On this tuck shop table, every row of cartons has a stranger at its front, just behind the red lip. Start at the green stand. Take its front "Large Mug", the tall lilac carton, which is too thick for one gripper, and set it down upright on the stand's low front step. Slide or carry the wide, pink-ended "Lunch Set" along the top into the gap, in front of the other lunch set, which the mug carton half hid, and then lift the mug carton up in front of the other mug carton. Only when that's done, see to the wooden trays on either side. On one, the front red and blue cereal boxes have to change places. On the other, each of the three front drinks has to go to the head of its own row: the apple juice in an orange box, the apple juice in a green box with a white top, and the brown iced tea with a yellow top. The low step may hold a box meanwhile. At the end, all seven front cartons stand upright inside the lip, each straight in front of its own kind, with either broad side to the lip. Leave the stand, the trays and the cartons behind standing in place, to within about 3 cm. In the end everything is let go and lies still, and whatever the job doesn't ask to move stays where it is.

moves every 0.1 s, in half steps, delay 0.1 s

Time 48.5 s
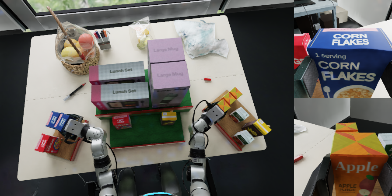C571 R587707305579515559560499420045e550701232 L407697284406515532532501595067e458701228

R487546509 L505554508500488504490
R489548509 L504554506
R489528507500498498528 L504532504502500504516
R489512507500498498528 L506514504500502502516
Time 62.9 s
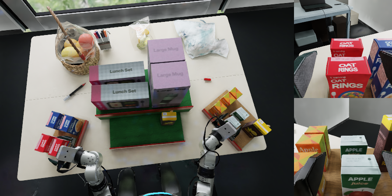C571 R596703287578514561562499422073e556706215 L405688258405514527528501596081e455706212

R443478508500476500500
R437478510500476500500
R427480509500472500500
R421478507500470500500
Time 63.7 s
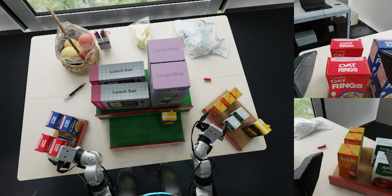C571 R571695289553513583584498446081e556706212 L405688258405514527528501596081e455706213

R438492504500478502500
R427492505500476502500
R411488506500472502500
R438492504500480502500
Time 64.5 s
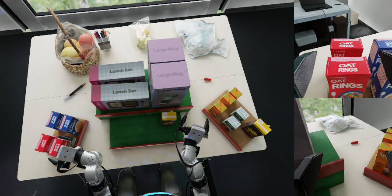C571 R548691291529513595596499471081e553706214 L405688258405514527528501596081e455706213

R410502504498468500500
R416504502498470500500
R440504504500478502500
R450506503498482502500
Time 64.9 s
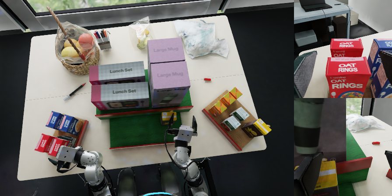C571 R535691291513514598599498488081e552706216 L405688258405514527528501596081e455706213

R456506503500484502500
R456504503500484502500
R462504503500486502500
R470502504500490500500
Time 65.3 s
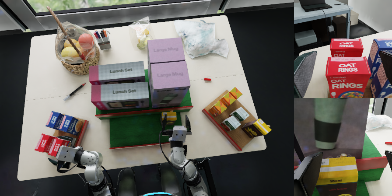C571 R529692291504514599600499497081e551706217 L405688258405514527528501596081e455706213

R474502502500492500500
R478500503500494502500
R478500503502494502500
R478500503502494502500
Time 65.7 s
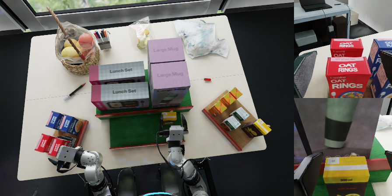C571 R525692291499515599600499501081e551706218 L405688258405514527528501596081e455706213

R480500503502494500500
R488500503
R492498503
R496498502
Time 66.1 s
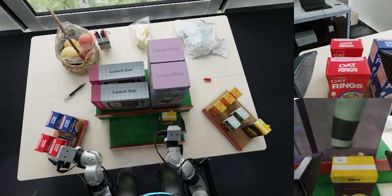C571 R523693291497514599600499503081e550706218 L405688258405514527528501596081e455706213

R496498502
R496498502
R496500502
hold
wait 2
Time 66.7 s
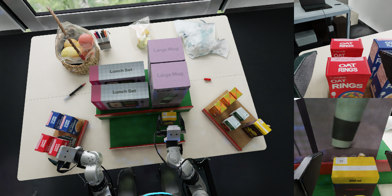C571 R523693292497514599600498503081e550706218 L405688258405514527528501596081e455706213

hold
R502524506
R503550510
R503568512
R501564512
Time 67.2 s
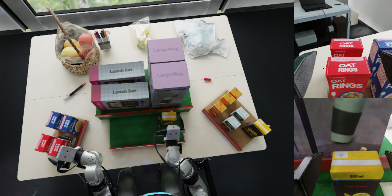C571 R523700293497514599600499504081e551707216 L405688258405514527528501596081e455706213

R501546510
R502524504500500500462
R502508500500500500462
R502502498500500500476
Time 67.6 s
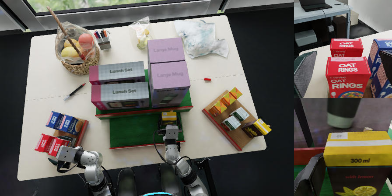C571 R523705294497514599600499503060e552707214 L405688258405514527528501596081e455706213

R500504498498498500484
R500504498498498500486
R500504498498498500487
R500504498498500500487
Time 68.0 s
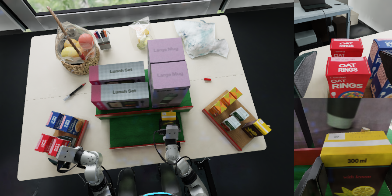C571 R523705294496513599600499504058e552707214 L405688258405514527528501596081e455706213

R502486498
R502468498
R500452500
R502436502
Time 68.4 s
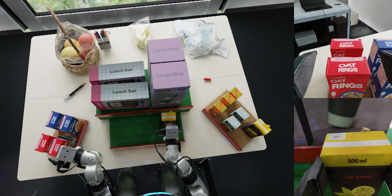C571 R523703294496518598600497505058e552707215 L405688258405514527528501596081e455706213

R502446504508500505490
R500468502506500504490
R500482502506502504490
R500482504506502504490
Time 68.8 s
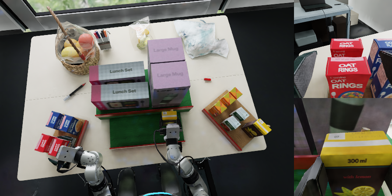C571 R523699294496517598600497505058e551706217 L405688258405514527528501596081e455706213

R500480504506500504490
R500480504506500502490
R500484502506500502490
R500492502
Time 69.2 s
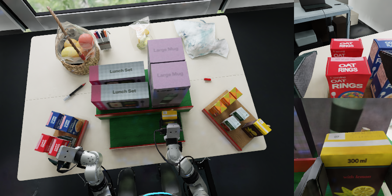C571 R523697294496516599600499505057e551706217 L405688258405514527528501596081e455706213

R500494502
hold
hold
hold
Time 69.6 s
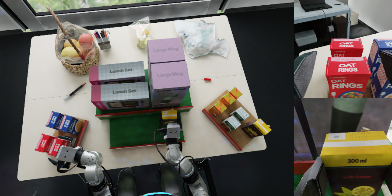C571 R523697294496515599600499504057e552706217 L405688258405514527528501596081e455706213

hold
R529498492
R557496482500504500490
R555494482
R553490482
R561490480500500502490
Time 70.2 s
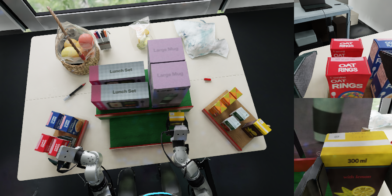C571 R531696291497514599600499503057e557705212 L405688258405514527528501596081e455706213

R576490477
R576486475500506502490
R578484475502508504490
R576484477502510502490
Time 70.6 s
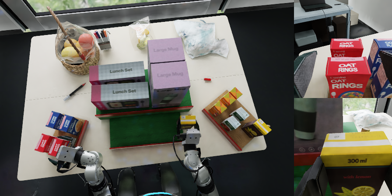C571 R545695287501515599600499499057e563703205 L405688258405514527528501596081e455706213

R578484477502512502490
R580484475502512502490
R580484473502512502490e531470454
R582482473502516500490e527470458
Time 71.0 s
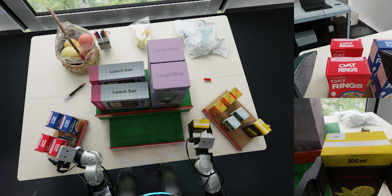C571 R558694283508516598600499492057e567700198 L405688258405514527528501596081e455706213

R582480475502520500490
R584484476502522502490
R584484474502524500490
R588486472500526500490
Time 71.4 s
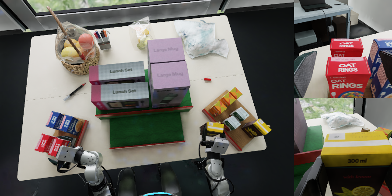C571 R571691279519515597598500480057e570696192 L405688258405514527528501596081e455706213

R586484472500526500490
R588488470500528500490
R590490470498530498490
R588492470498528498490e513480483
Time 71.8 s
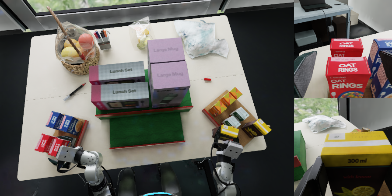C571 R585689274534514593594500466057e570695189 L405688258405514527528501596081e455706213

R590496472498532500490e511484489
R592500474500536500490
R582502479500532500490
R575510483500538498490
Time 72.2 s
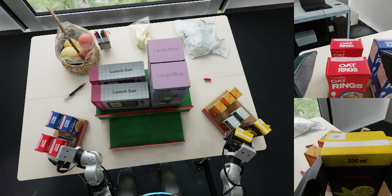C571 R598689271550515585586501450057e571694190 L405688258405514527528501596081e455706213

R575516485498544496490
R569528491498548496490
R563540494496548498490
R548552495494540496490
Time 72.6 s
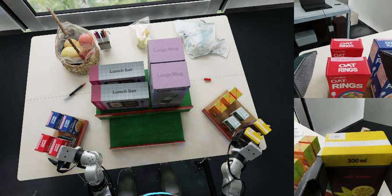C571 R609694271570514570570502429057e569698195 L405688258405514527528501596081e455706213

R538560497494528496490
R524562494494516496490
R516556495496508494490
R510532495498502494525
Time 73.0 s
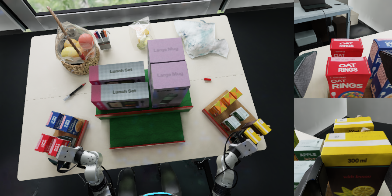C571 R612704271578515560561501421057e565701199 L405688258405514527528501596081e455706213

R510514495498500496525
R507514492494500500517
R507510490494502500500
R507510490492502499500
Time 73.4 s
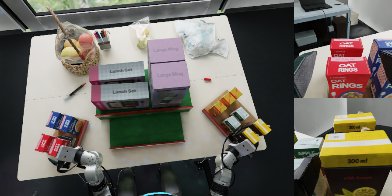C571 R612705272578513561562502421081e564702199 L405688258405514527528501596081e455706213

R507510490492502499500
R507508492494502500500
R499472488
R489436483
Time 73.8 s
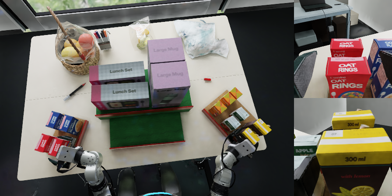C571 R613705270579514560560499420081e565701199 L405688258405514527528501596081e455706213

R475404482
R471394482
R479432487
R488472493
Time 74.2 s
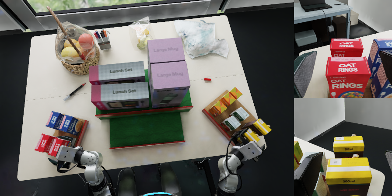C571 R610688267579513560561499420081e569699198 L405688258405514527528501596081e455706213

R496496498
hold
hold
hold
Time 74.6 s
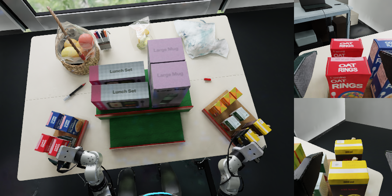C571 R609688267579514560560499420081e570698199 L405688258405514527528501596081e455706213

hold
hold
hold
hold
